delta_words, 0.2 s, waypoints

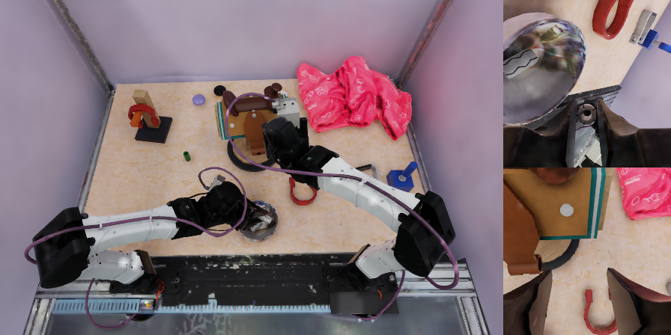R 71 748 505, -4 50 87, 99 -8 9, 62. L 1 842 319, 59 68 43, 51 -73 45, 19. Camera 951, -3 87 49, 100 3 0

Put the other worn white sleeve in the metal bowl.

R right 72 down 44 near 23 tipnear 14 ccw 3 tipright 14 close 22 L right 2 down 56 near 2 tipnear 8 cw 2 tipleft 14 close 12
